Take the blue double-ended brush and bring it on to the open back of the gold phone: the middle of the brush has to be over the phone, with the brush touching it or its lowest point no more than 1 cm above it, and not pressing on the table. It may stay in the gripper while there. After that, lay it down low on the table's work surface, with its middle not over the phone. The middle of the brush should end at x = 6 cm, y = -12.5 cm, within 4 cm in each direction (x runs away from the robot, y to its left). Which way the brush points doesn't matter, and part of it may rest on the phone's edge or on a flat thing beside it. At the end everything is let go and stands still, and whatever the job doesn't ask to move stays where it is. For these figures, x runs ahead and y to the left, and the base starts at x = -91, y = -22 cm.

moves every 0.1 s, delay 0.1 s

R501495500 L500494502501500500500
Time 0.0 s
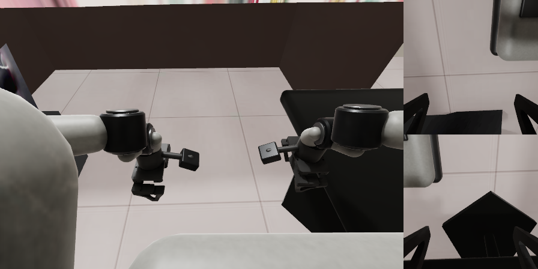C546 R560616319501600503500497600089e613528264 L470618314502600496499496400090e413530265

R502492500 L499488504502500501500
R502489500 L499484504503501501500
R503488499e497483495 L497484504503500502500e504481497
R503489500e496482496 L496488504e505481498
R504489502 L496487508502500501495
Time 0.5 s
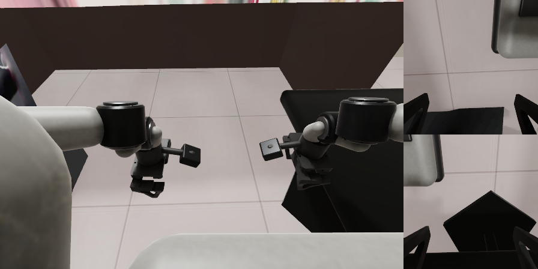C546 R561612319502600502501498600089e612524263 L470612314500600498499498400090e413525264

R502489502 L499485509502501500495
R502490499 L499486505
R502489498 L498485504
R502489498e496484493 L498484503500501500500e505481495
R502488499e495483493 L499484503e506479494
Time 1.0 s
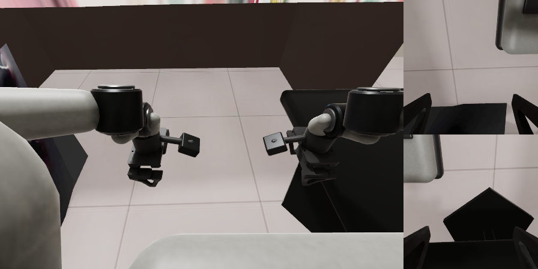C546 R561608319502600502500498600089e612520261 L470606317500600500497500400084e414520263

R505488502 L496483508
R502491502 L499487509
R502492499 L499489504499500499496
R502490499 L499487503
R502488499e495486492 L497484506500500500500e506484495
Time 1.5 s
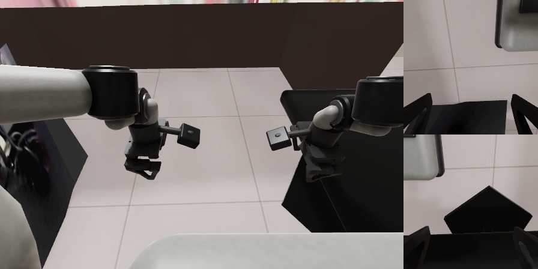C546 R562603319502600502500498600089e610515259 L471599318500600500496500400082e416514261

R502487500e494485492 L496485505e507483493
R505488502 L497484507
R501488502 L501483507501502500500
R502489499 L499485505
R502491499 L498487505
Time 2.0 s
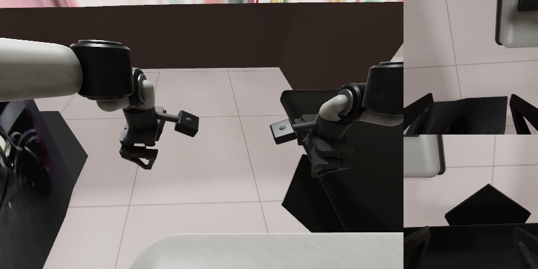C546 R563597319502600502500498600089e609510255 L470592320500600500494500400080e418508258

R502490500 L498487505500500500496
R501489499e495488492 L498487504e505489494
R501487500e494487491 L497484505e506487493
R504487503 L498483506
R501488502 L501484505500501500500
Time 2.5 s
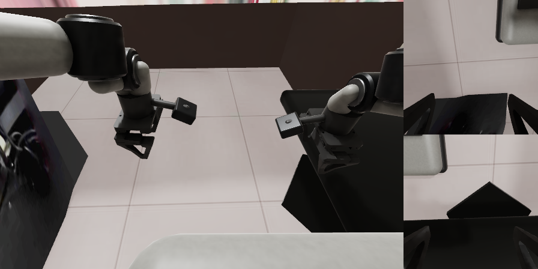C546 R564593318502600502501498600089e608506252 L469586321499600500495500400076e419505256

R501489499 L500485505
R501488500 L499484505500501499500
R502490500 L499487504
R501490500 L498487504
R501489499e495491492 L497486504
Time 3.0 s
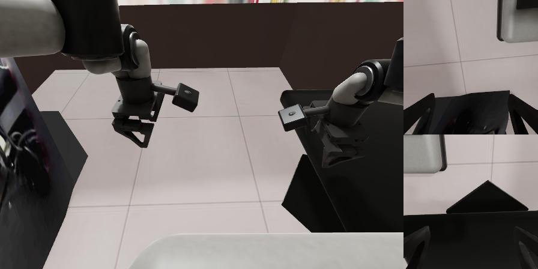C546 R564588319503600502500498600089e607505250 L470579323500600500492500400076e420503255

R501487500e494490491 L497483505500500500500
R504487502 L497484505e505491495
R501489500 L497484505e505491495
R502490499 L498484505500501500500
R502489499 L501485504
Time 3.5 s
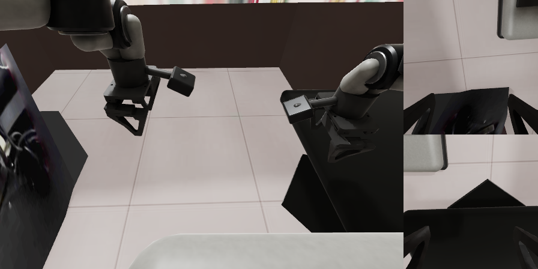C546 R565583318502600502500498600089e606502246 L468572325499600500492500400076e422500253

R502490500 L500487505
R502489501 L500486504500500500492
R502489500 L500485503500501499492
R502488501 L500483505
R502488500e495493491 L498484505
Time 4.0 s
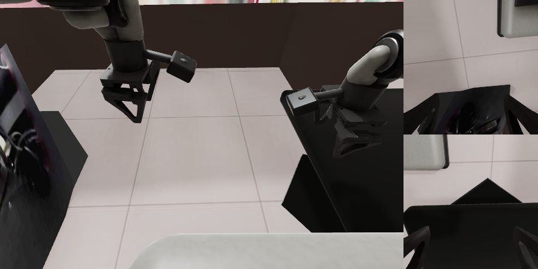C546 R565578318502600502500498600089e605500244 L469565326499600500490500401068e422498252

R503488500e495493491 L498484504
R503487501 L499484504
R501489500 L500484504500501500500
R501490501 L500487504
R502489502 L500487504500501500496
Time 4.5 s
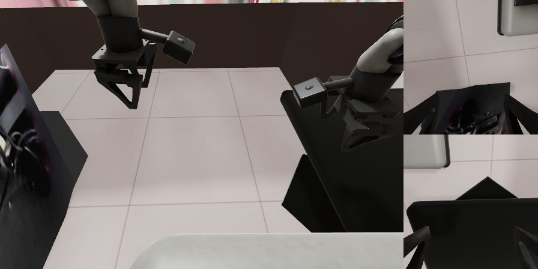C546 R566573317502600502500498600089e604498241 L468558328499600501490500401068e423497251

R502489501 L499485505
R503488501 L499483505
R503487500 L500483505500501500500e507492498
R503487500 L499484505e507492498
R503487501 L500483504
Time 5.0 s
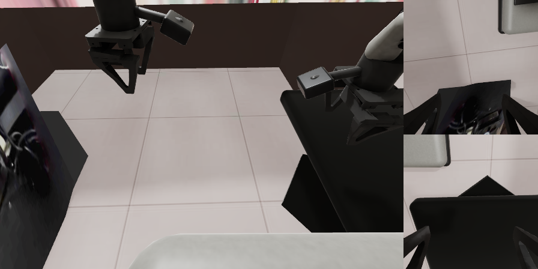C546 R566568317503600502500498600089e604498239 L468552330499600501489500401064e425495251

R503488501 L501484504500501499500
R503490501 L501487503
R503490500 L500487503
R503489500 L500485503499501500500
R503487501 L500483504e509491499
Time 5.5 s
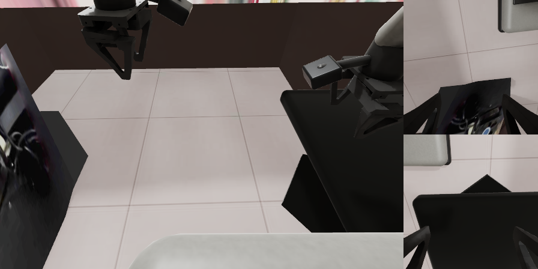C546 R567564317503600502500498600089e603497237 L467545331499600500488500401064e426493251

R503487501 L500484505e510491498
R503487500 L501483505501501500500
R503487500 L502483504
R503487500 L500483503
R502490500e496496494 L499486503499501499500
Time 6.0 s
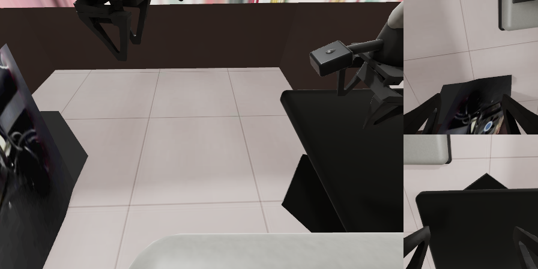C546 R568558317503600502500498600089e603496235 L467537333499600500487500401064e429490251

R502490500e495496494 L500486504500501499492
R502489501 L500486504500501500492e510491498
R501489500 L500485504e512490498
R502489500 L501482504
R502488500 L502481504500502499500
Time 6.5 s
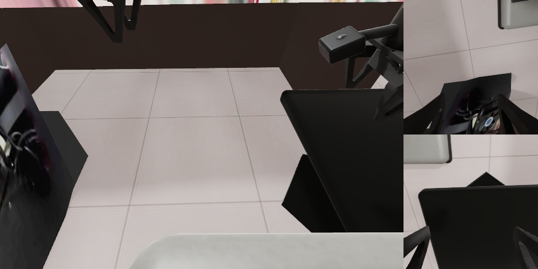C546 R569554317502600502501498600089e602495233 L467532335499600500486500401055e432488251

R502487500 L500483504
R502488500 L500485504e510493500
R502490501 L500489503e512492499
R501490501 L501486503
R502489500 L502483503501502500500
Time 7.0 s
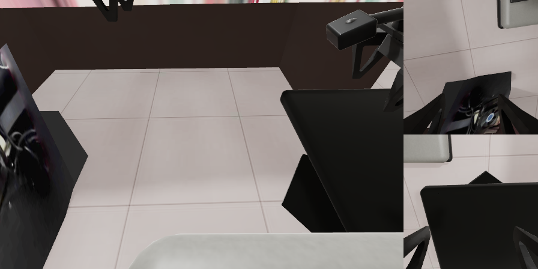C546 R569549317502600502500498600089e601495232 L466525337500600500485500401055e436485251

R502487500 L501483503
R502487500 L501483503
R502487500e494495495 L502482504
R502487500e494495495 L502482503
R501488500 L503481503500502500500
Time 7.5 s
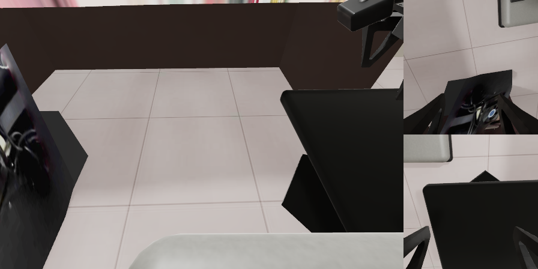C546 R570543317502600503501497600089e600494231 L466518338500600500484500401055e445481250

R500491500 L503484502
R501490501 L504483503501502501492
R501488501 L505483503501502501492
R501488500 L503481504
R501488500 L506480504
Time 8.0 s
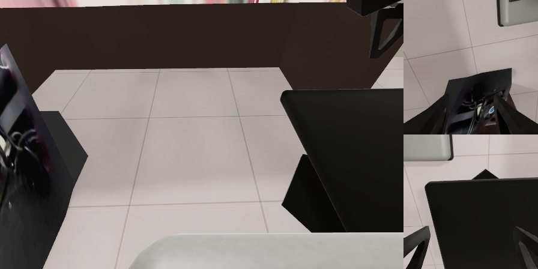C546 R571539317502600502501498600089e599492230 L465512340500600500483500401046e460476250

R502486500 L503480504
R502485500e496478496 L501478504500502500500
R502484500e496475496 L503478504
R502484501 L501481504
R500484501 L499484504
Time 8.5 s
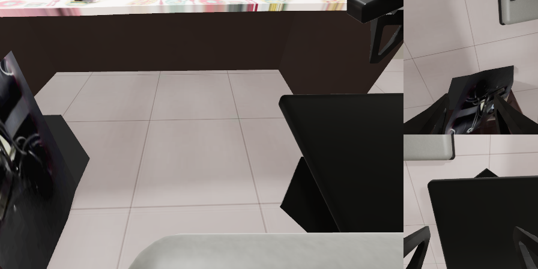C546 R574539320502600502501498600089e601491233 L468509345500600501481501402046e467474255

R501486500 L500484504
R502485500 L500481504e490479505
R502486499 L500480504499502500500e488479505
R502486499 L496482503
R502485499 L492483503
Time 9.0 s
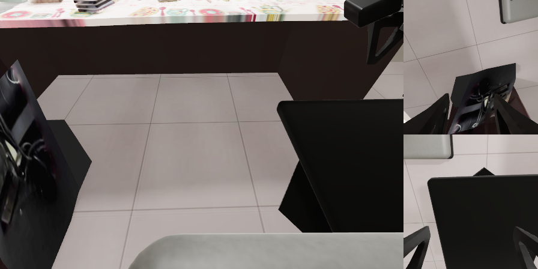C547 R573541326502600503500497600089e601491238 L469509351499600501479501402046e466475261

R503486499 L496482504
R503490499e495484496 L497483503
R503490500e495482496 L497483504500500500493
R502485502 L500483504500502500493
R500482502 L503479504e494480504
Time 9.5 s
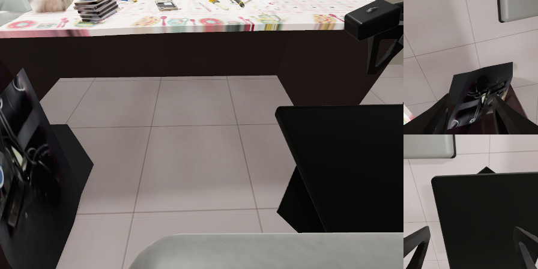C545 R575542319502600501502499600089e600489231 L467508349499600500479500402041e465473259

R501483501 L501479504e492480504
R502485499 L497482503
R502486499 L493484503
R501487499 L496482504
R502489499e499483498 L499483504499501501500e499484504
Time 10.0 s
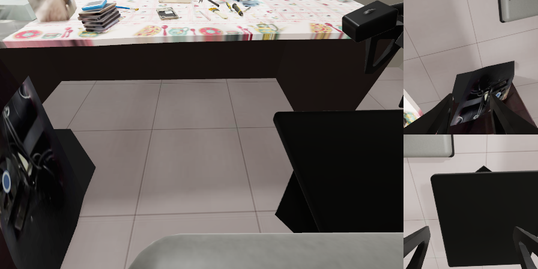C546 R578543320502600503500497600089e603489231 L470509349500600500479500402039e469474259

R502488499e499479498 L506481504500503500500e494480504
R501485499 L499484503
R501483502 L493485503
R502485500 L496481504
R502486500 L498480504499501499500
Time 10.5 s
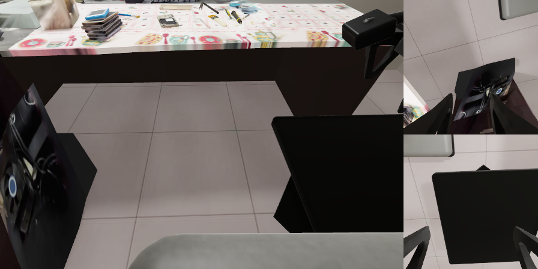C546 R576547320502600503500497600089e600491231 L468511351499600501477501403039e466476261

R502486499 L498481504e493479505
R501487499 L498481504e492479505
R501489499 L496484502
R502489499 L494486502499500500493
R503490499 L497484503500501500493
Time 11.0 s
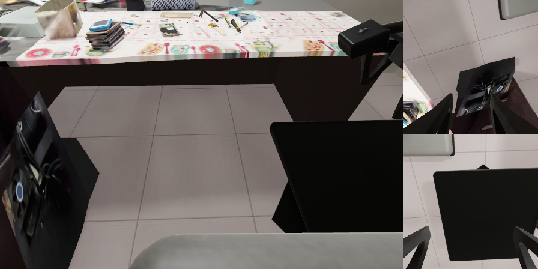C546 R579552323502600503500497600089e603492235 L470514356499600500476500403038e468478266

R503488499 L503480504
R503487500e500478499 L501481504e495479505
R503488499 L501481504e498483504
R501490499 L497490501
R499494501 L495496501
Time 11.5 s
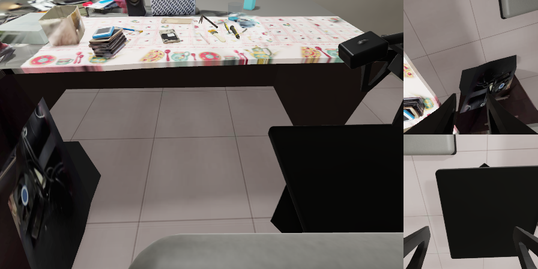C546 R579555320502600502500498600089e601494232 L468514355499600501475501403032e467479265

R500497501 L502496501
R500498500 L502498500
R500498500 L500496500
L500496500
R500498501 L501495500e496498500
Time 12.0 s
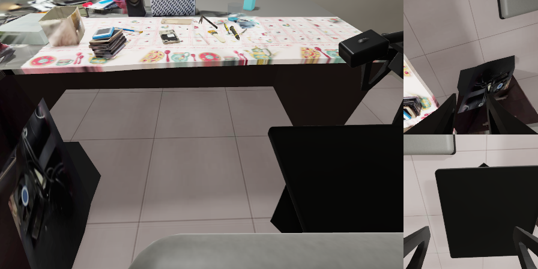C546 R579555320502600502500498600089e601493232 L468515355500600500476500403032e468480265

R500498501 L501495500e495497499
R500498500 L500498500
R500498500 L495499499
L496499499
L499497500
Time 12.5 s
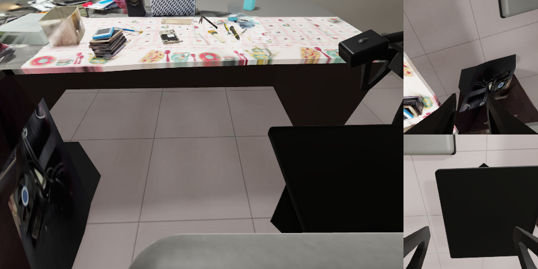C546 R579555320502600502500498600089e601493232 L468514355499600501475501403032e468480265

L499497500
R501498500 L500497500
R501498500 L501496500
R500498500 L501496500e496498500
R500498500 L500495500e495498500
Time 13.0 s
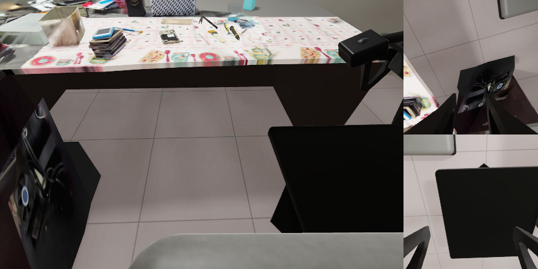C546 R578555320502600502500498600089e601493232 L468515355499600501475500403032e468480265

R500498500 L499497500
R500498501 L495499499
R500498501 L498498500
R501498500 L500497501
R501498500 L501497500
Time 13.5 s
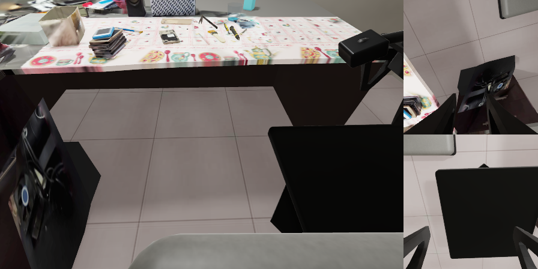C546 R578555320502600502500498600089e601493232 L468515355500600501476500403032e468480265

R501497501 L501497500e496498500
R500497501 L500497500e495498500
R500498500 L500498500
R500498500 L495499499
R500498500 L497499499
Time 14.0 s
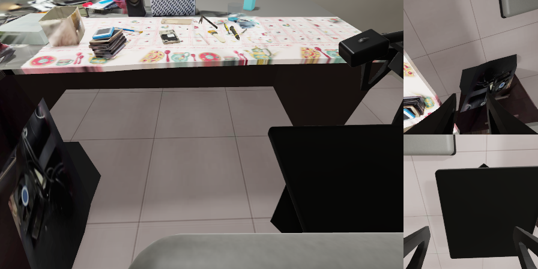C546 R579555320502600502500498600089e601493232 L469514355499600501474501403032e468480265

L499497500
L501497501
L500496501
L501497500
R500498500 L500496500e495498500
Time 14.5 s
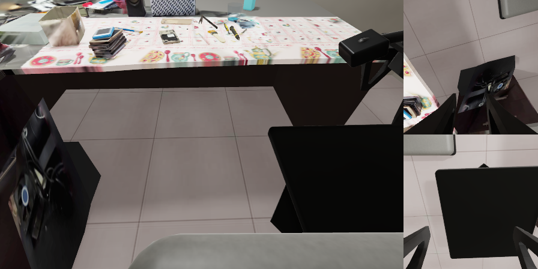C546 R579555320502600502500498600089e601493232 L468515355500600500476500403032e468480265

R500498500 L501496500e495498500
R500498500 L499498499
R500498500 L495500499
R500498500 L496499499
R500498500 L499498500
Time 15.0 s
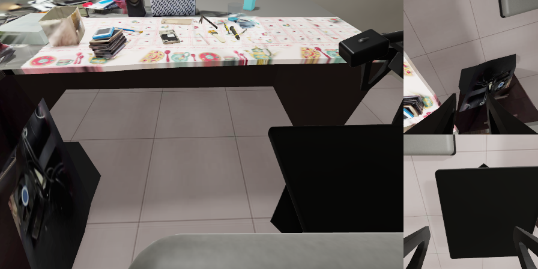C546 R579555320502600502500498600089e601493232 L468514355499600501475501403032e468480265

R500498500 L499498500
R500498500 L500497500
R500498500 L500497500
R500498500 L501497500 B505500500
R500498500 L500496500 B510500501
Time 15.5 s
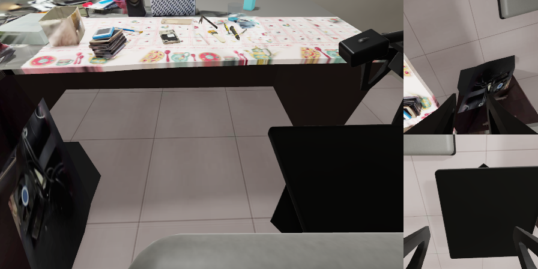C546 R579555320502600502500498600089e601493232 L468515355500600500476500403032e468480266

R500497500 L501496500 B515500500
R500497500 L500496500 B518500500
L500496501 B519500500
L500496500 B519500500
L501496500 B519500500
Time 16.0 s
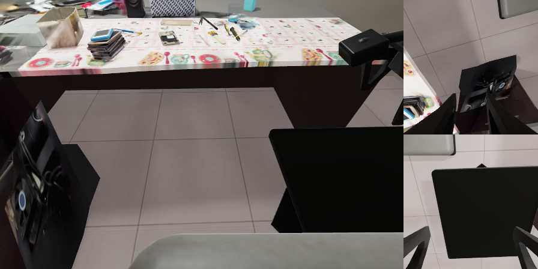C545 R575554323502600503499498600089e599492235 L464514357500600500477500403032e465479267

L501496500 B519500500
L501496500 B519500500
L501496500 B519500500
L500496500 B519500500
L500496500 B519500500
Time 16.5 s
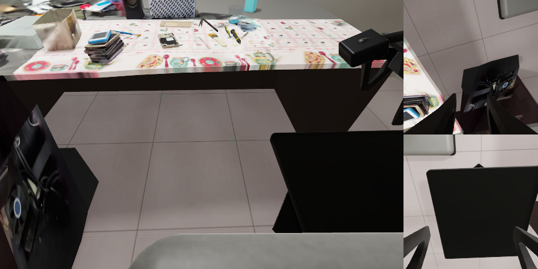C547 R575550319502600502501498600089e596488231 L464510355500600500475500403032e463475265

L500495500 B519500500
L501495500 B519500500
L501496500 B519500500
L501496500 B519500500
L500496500 B519500500
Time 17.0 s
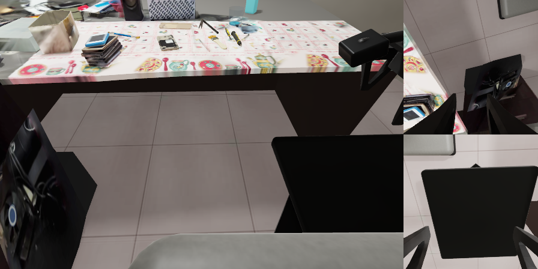C547 R576554319502600502500498600089e599493230 L466514354500600500475500403032e466479264

L500496500 B519500500
L501496500 B519500500
L500496500 B519500500
L500497500 B519500500
L500497500 B519500500
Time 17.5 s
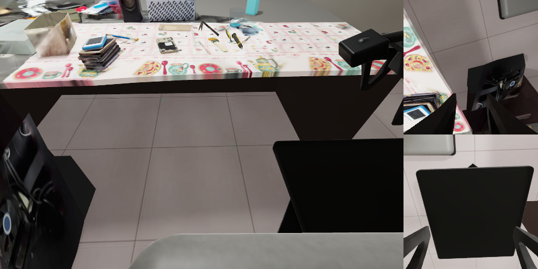C546 R578554319502600502499498600089e600493231 L467514353500600500476500403032e467479264

L500497500 B519500500
L501497500 B519500500
L500498500 B519500500
L500498500 B519500500
L500498500 B519500500
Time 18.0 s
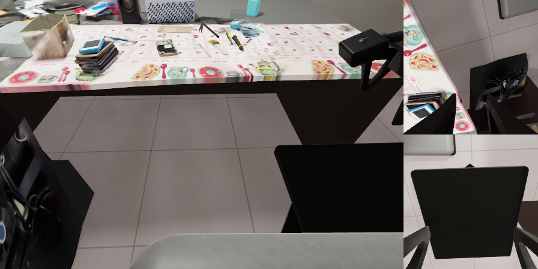C546 R578553319502600502500498600089e600492230 L467513354500600500475500403032e467478265

L500498500 B519500500
L500498500 B519500500
L500498500 B519500500
L500498500 B519500500
L500497500 B519500500
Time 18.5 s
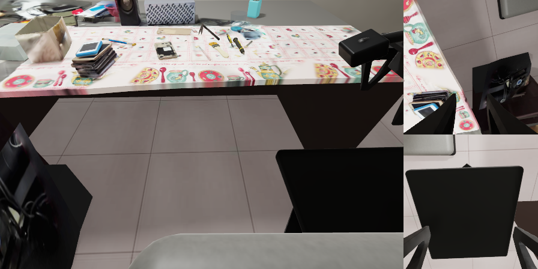C546 R572552315502600502500498600089e594491227 L462512351500600500475500403032e461477261

L500497500 B519500500
L500497500 B519500500
L500498500 B519500500
L500497500 B519500500
L501497500 B519500500
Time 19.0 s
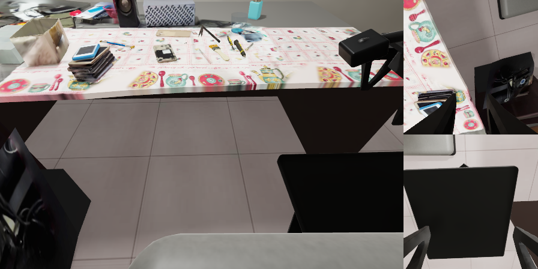C546 R579551322502600502500498600089e601490234 L468511357500600500475500403032e468477268

L501497500 B519500500
L500497500 B519500500
L500497500 B519500500
L500497500 B519500500
L500498500 B519500500
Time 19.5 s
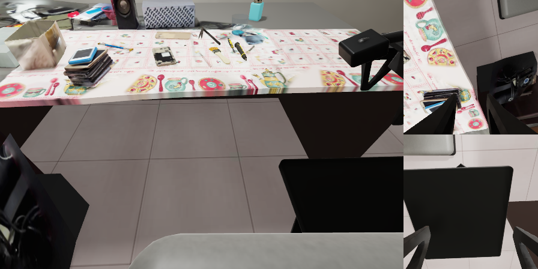C546 R573554319502600503499498600089e596493231 L462514353500600500476500403032e463480264

L500497500 B519500500
L500497500 B519500500
L500498500 B519500500
L500498500 B519500500
L500498500 B519500500
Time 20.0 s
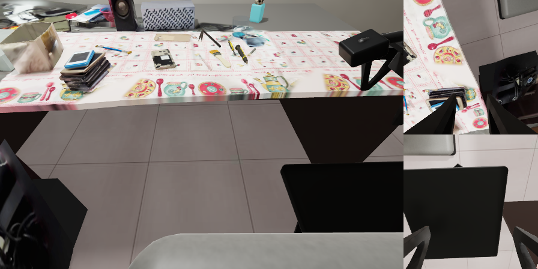C546 R577552321502600503499498600089e601490232 L466512355500600500476500403032e468477265

L500498500 B519500500
L500498500 B520500500
L500498500 B520500500
L500498500 B520500500
L500498500 B519500500
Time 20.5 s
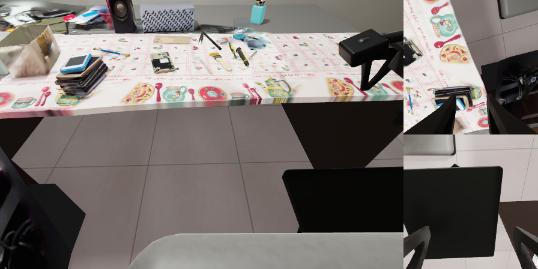C547 R579552317502600502500498600089e601491229 L468512353500600500475500403032e468477263

L500498500 B519500500
L500498500 B519500500
L501498500 B519500500
L500498500 B519500500
L500498500 B519500500
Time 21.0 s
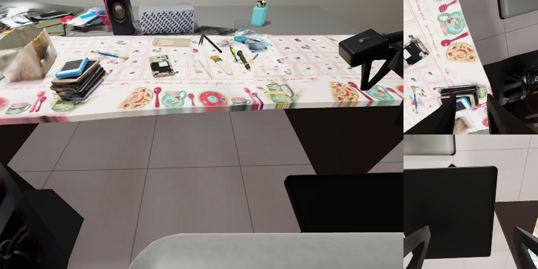C547 R577554317502600502501498600089e598493229 L466514353500600500474500403032e466479264

L501498500 B519500500
L500498500 B519500500
L500498500 B519500500
L501498500 B519500500
L500498500 B519500500
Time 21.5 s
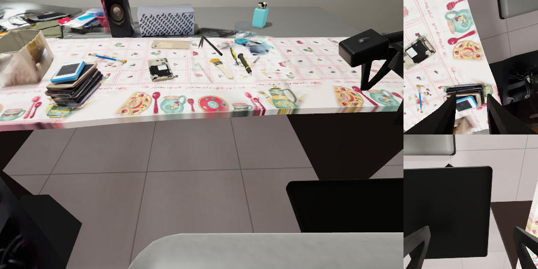C546 R576555319502600502500498600089e599493231 L465514354500600500475500403032e466480265

L500498500 B519500500
L500498500 B519500500
L500498500 B519500500
L500498500 B519500500
L500498500 B519500500
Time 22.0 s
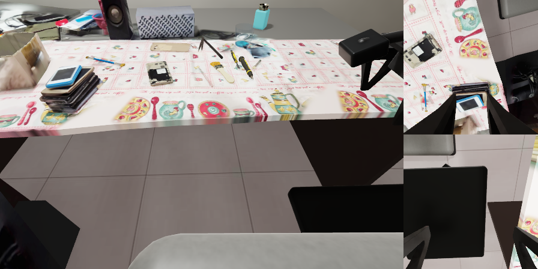C547 R577555319502600502500498600089e600494231 L466515354500600500475500403032e467480264

L500498500 B519500500
L500498500 B519500500
L500498500 B519500500
L500498500 B519500500
L501498500 B519500500
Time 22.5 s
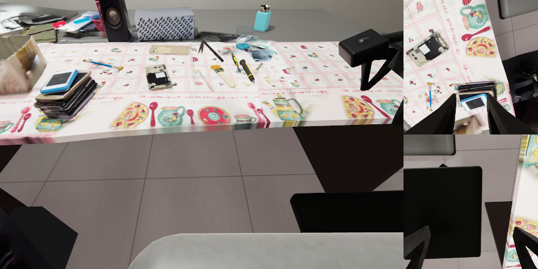C546 R576553320502600502500498600089e599492231 L465513354500600500475500403032e466478265

L500498500 B519500500
L500498500 B519500500
L500498500 B519500500
L500498500 B519500500
L500498500 B519500500
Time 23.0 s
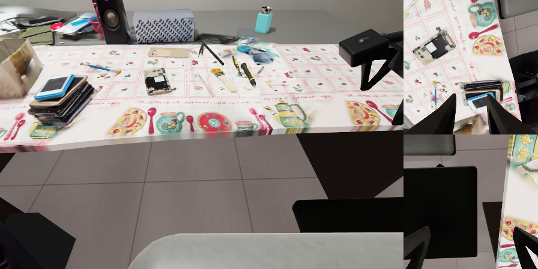C546 R577551319502600502501498600089e599489230 L466511355500600500474500403032e466476265

L500498500 B519500500
L500498500 B519500500
L500498500 B519500500
L500498500 B519500500
L500498500 B519500500
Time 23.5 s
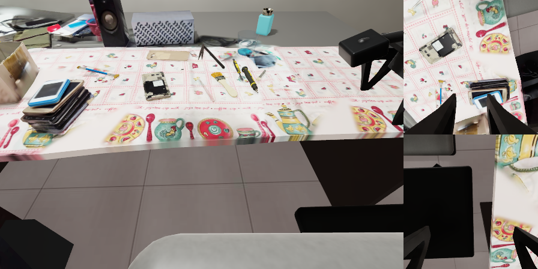C546 R576549324502600503499498600089e600488236 L465509357500600500476500403032e467474268

L500498500 B519500500
L500498500 B519500500
L500498500 B519500500
L500498500 B519500500
L500498500 B519500500
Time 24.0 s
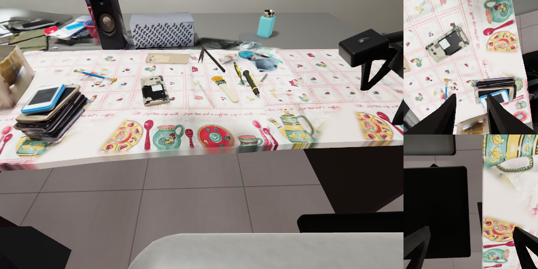C547 R577554318502600502500498600089e600492230 L467513353500600500475500403032e467479264

L500498500 B519500500
L500498500 B519500500
L500498500 B519500500
L500498500 B519500500
L500498500 B519500500
